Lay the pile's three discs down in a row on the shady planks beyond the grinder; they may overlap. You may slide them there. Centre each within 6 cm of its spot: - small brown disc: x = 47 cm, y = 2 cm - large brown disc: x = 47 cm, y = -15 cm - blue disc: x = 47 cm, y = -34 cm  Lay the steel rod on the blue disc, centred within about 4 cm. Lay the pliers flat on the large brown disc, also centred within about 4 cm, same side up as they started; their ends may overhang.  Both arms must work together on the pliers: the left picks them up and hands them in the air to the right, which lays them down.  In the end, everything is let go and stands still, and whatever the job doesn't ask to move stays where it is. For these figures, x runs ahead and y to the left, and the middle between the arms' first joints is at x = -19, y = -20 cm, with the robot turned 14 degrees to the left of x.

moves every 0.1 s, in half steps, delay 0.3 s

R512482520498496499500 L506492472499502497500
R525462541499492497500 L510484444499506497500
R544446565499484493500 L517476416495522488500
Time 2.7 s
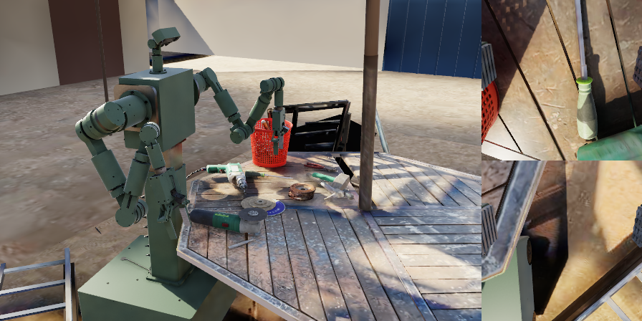C521 R452693577527595488461499408086e410678588 L548691774502600499466500406087e509664791

R554436584498476492500e576444462 L523470392490534481500
R557440591499472490500 L519470394486546476500
R554446589497472489500 L517470402481556472500
R560456599498468487500 L515476415476556473500e500510537
R562462603498466487500 L514478421472556476500e497514546
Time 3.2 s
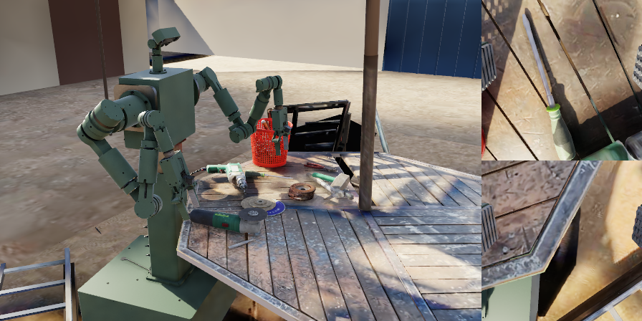C521 R464678597535593493480500402086e426669589 L553684749516598487439500421086e510663788

R561470604500466488500e535466499 L514480425472556480500
R561476604501464489500e525468484 L514480425471556482500
R560486599500464488500 L513480427471550486500
R561490604501464489500 L512480432473544492500
R561494604503466490500 L510484444480532496500
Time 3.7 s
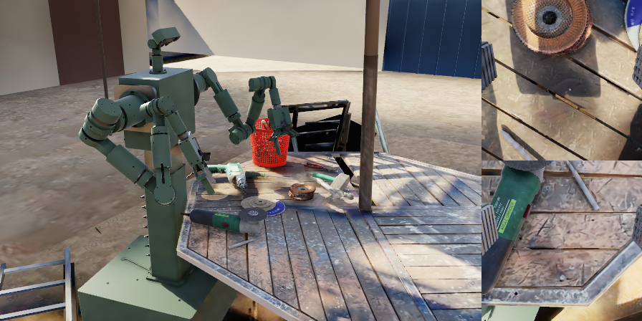C521 R481670626546588506513500401086e437661593 L557678726519585451406500465086e509664794

R561496604504468489500 L507488458488520498500
R560500603503470490500 L504494480494510499500
R560502603502472492500e514498537 L503498495
R556500594503478495500e515496543
R548500588503482495500
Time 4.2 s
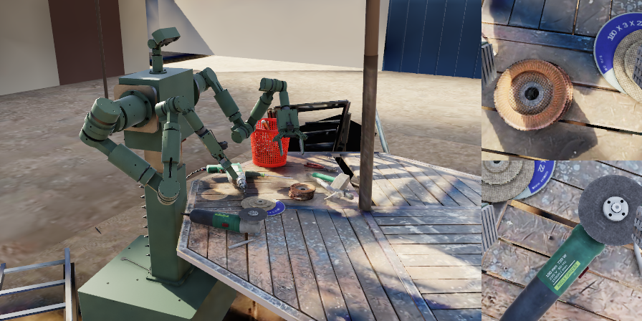C521 R498669655550583524543500410086e441658596 L558675715509577436401500486086e509664796

R536498563502488496500
R524498543501494498500
R511498522
R502498505
hold
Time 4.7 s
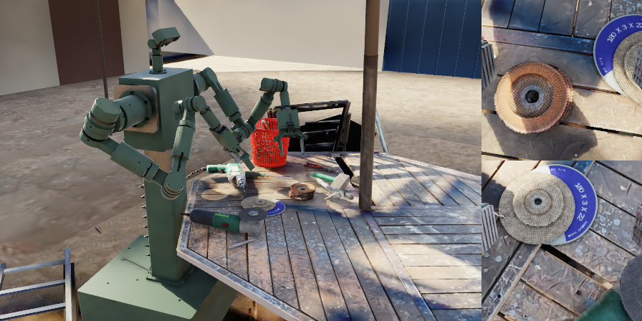C521 R508668672550581531553500415086e444656602 L559675715509577436401500486086e509664796

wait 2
L480518487500512500493
L461536472502524501493
L434546455502536501485
L412546440502546501485
L406550455503556499485
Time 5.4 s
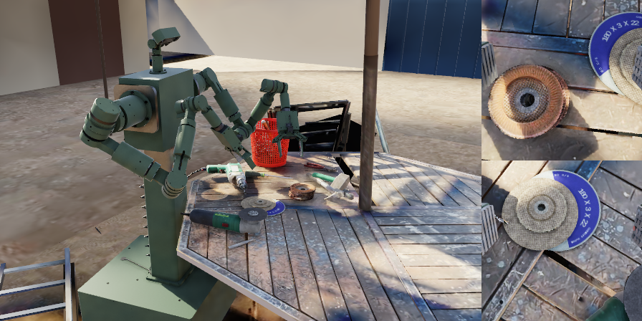C521 R509668673550581531553500416086e445656603 L554678712503577436400500495080e509664795

L405552473503566499485
L416554495503568499485
L426552510503566499485
L439560528503566499485
L449566543503568499485
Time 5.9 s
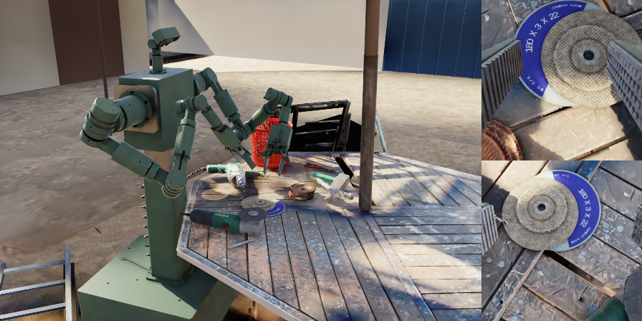C521 R509668673550581531554500416086e445656603 L530692702469578446413501550049e510663792

L464570549503556499485
L473572549503546499485
L479560534503524499485
L482542515500506500487
L489522508500502500493
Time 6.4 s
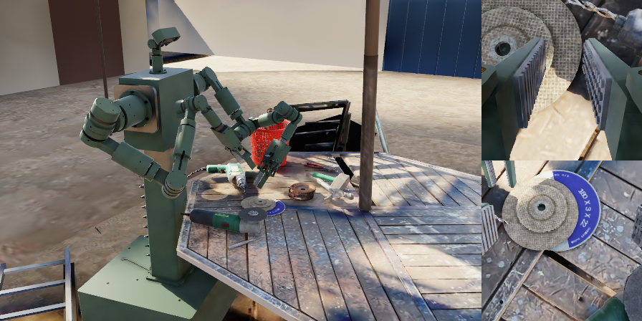C521 R509668673550581531554500416086e445656603 L517712714446580473456500590017e513659790

L496506503
hold
L500500500500498500505
L500500500500498500505
L500500500500500500505
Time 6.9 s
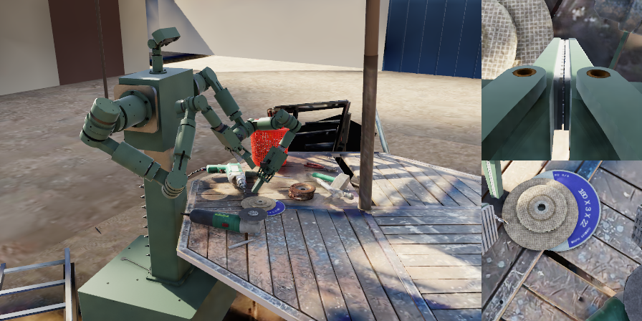C521 R509668673550581531554500416086e445656603 L515716715446580475457500590000e512661791

L500500500500500500505
L500500500500500500505
L500508500500500500505
L499514502500500500505
L498512504501500503505
L499510502501500503505
L500508500500500500505
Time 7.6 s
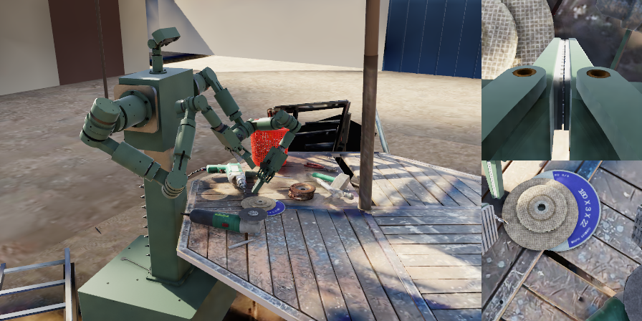C521 R509668673550581531554500416086e445656603 L515718715446580474457500590000e512661791

L500510500500500500505
L500506500500500500505
L498500499500500500505
L498500499500500500505
L500500500500500500505
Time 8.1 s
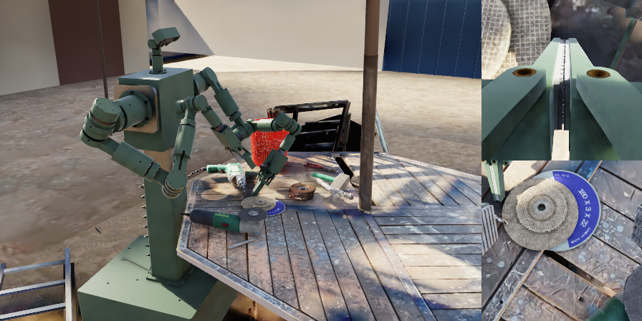C521 R509668673550581531554500416086e445656603 L515720715445580474457500590000e512662791

L500502500500500500505
L500504500500500500505
L499502502500500500505
L499500502500500500505
L500500500500500500505
L500500500500500500505
L500502500500500500505
L500502500500500500505
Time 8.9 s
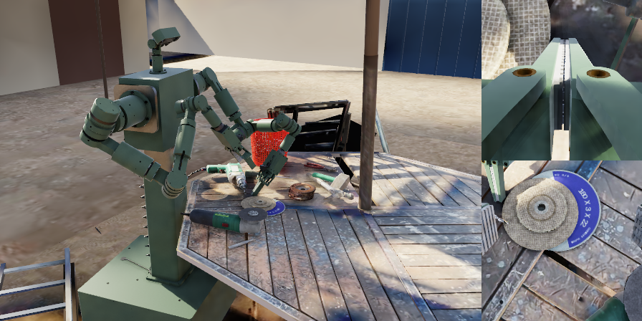C521 R509668673550581531554500416086e445656603 L515720715445580474457500590000e512661790

L500502500500500500505
L500502500500500500505
L500502500500500500505
L500502500500500500505
L501498494500500500505
L502494488500500500505
L505494478500498500505
L508496473500498500505
L513496459500500500505
L517496448500502500505
L518496442500500500505
L518496439500500500505
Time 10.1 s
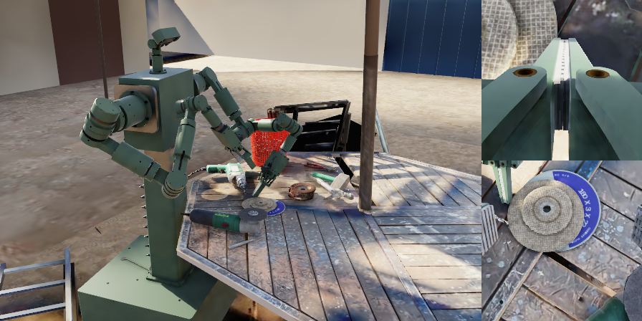C521 R509668673550581531554500416086e445656603 L517719707445580474457500590000e513656783

L514498450500500500505
L511498463500500500505
L506498481500500500505
L500496496500500500505
L500500500500500500505
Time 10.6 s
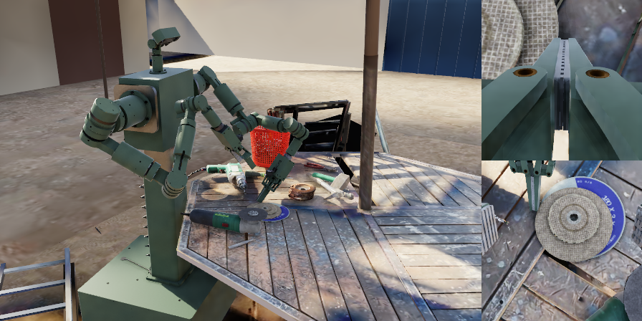C521 R509668673550581531554500416086e445656603 L521719695445580474457500590000e516647772

L500500500500500500505
L500500500500500500505
L500500500500500500505
L500500500500500500505
R506530515500500500493 L497498505500500500505
R509560530499502502493 L494496511500500500505
R512590545498504504485 L501478507500498500505
R517608557498504504485 L506462501500498500505
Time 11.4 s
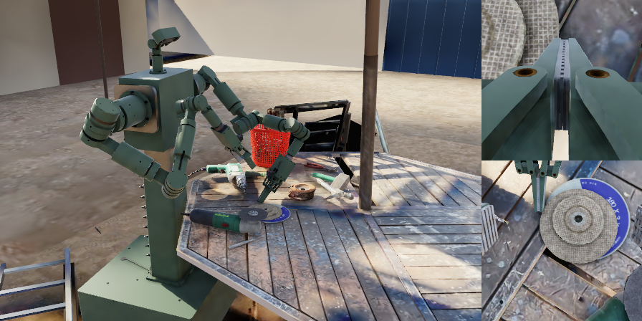C521 R509671674550581532554500416085e444657604 L521719695445580474457500590000e516645770

R516616559497506505485e480524521 L532438492499484502505
R516616559497506505485e483518527 L556418485497468505505
R513608548497504505485 L579420481494456506505
R509602542498504504485 L592428478493446508505
R504578525499502502485 L599434477492442507505
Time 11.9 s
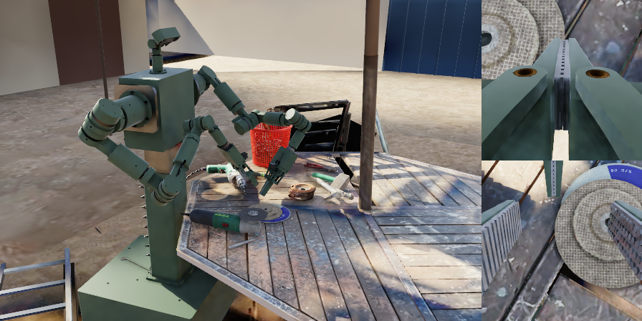C521 R514698689549583528550500413057e438664609 L527706694448578467446500584000e518645774

R499556511499500502485 L602438476490438506505
R501528503500500500485 L601442478490440506505
R500508500500500500485 L601442478490442506505
R499500497500500500486 L590446481491452504505
R500500500500500500488 L577452485493464501505
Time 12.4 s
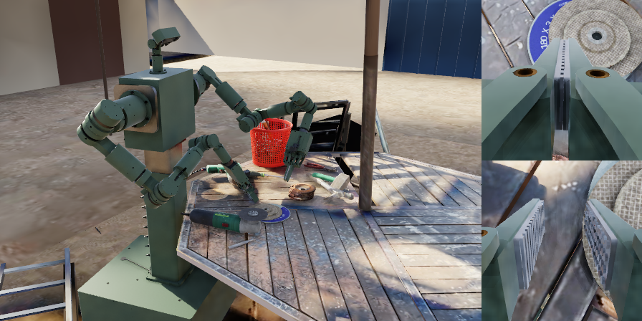C521 R515716695548584527548500413024e434667613 L554687688470571437409500542000e520645781

L554462489496478500505
L537472491497488501505
L519486494499494502505
L504496500500498500505
L500498500500500500505
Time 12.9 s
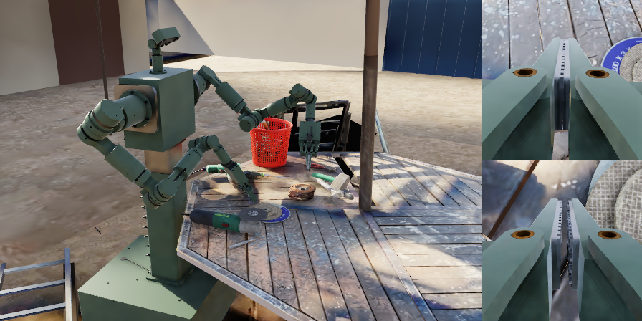C521 R515716695548584527548500413003e434668613 L573676683490567426401500513000e521645782

L500500500500500500505
L500500500500500500505
L500500500500500500505
L500500500500500500505
L500500500500500500505
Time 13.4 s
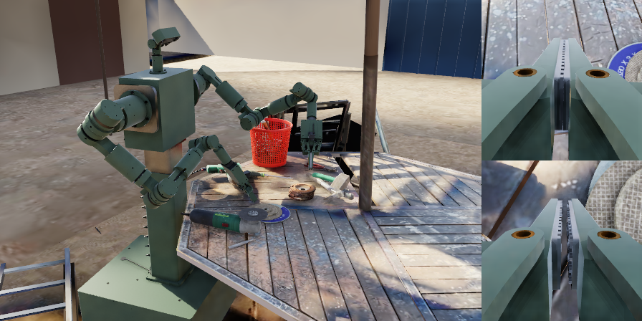C521 R515716695548584527548500413003e434668613 L573675683491567426401500512000e521644782

R500508500 L500500500500500500540
R500516500 L500500500500500500540
R500516500 L500500500500500500540
R500512500 L500500500500500500540
R500510500 L500500500500500500540
R500510500 L500500500500500500532
R500506500 L500500500500500500516
